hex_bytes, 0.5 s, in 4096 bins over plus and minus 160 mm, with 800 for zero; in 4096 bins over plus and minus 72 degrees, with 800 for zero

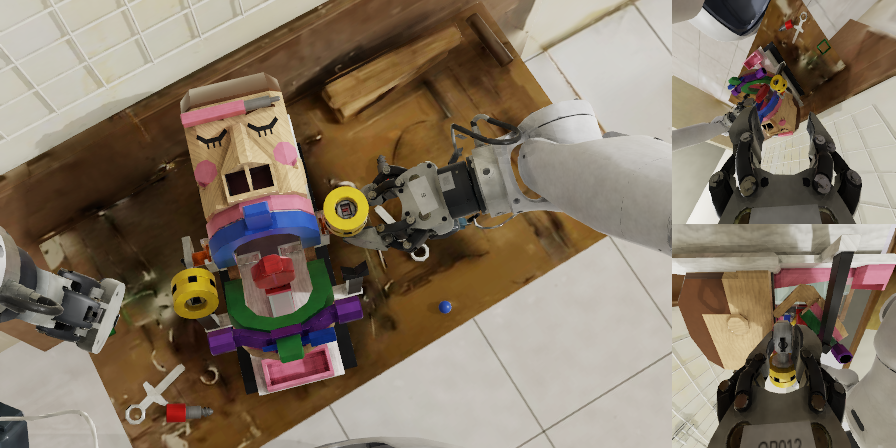R 12 942 250, -93 27 -23, 24 0 -97, 23. L -215 726 124, 19 98 2, -93 17 33, 62. Camera 1114, 0 97 26, 100 0 0

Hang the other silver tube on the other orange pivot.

7E880083D800800800EED800800800800800800820
